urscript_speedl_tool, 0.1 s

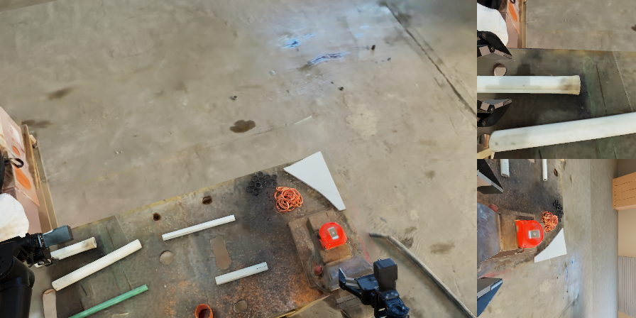R 338 1093 269, -18 58 80, 98 0 22, 107. L -610 1260 354, 1 97 22, 36 21 -91, 58. Camera 1337, 0 87 49, 100 0 0

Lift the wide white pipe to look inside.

speedl(in_tool([0.000, 0.000, 0.000, 0.00, 0.00, 0.00]), a=5) # right
rq_move(0) # right
speedl(in_tool([0.008, 0.007, 0.019, -0.03, 0.01, 0.00]), a=5) # left
rq_move(118) # left
